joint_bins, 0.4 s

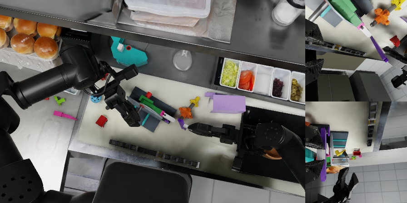R joints -46 -60 81 -81 65 -50 -40, 317 -124 139, 0 96 -26, 9 26 96, 22. L joints -55 52 -70 -103 61 62 -54, 285 81 159, -44 -67 -60, -68 -19 71, 32. Camera 153 -9 1110, 23 6 -97, 23 -97 0

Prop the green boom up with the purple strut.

128 128 128 128 128 128 128 24 82 91 82 77 87 142 144 85
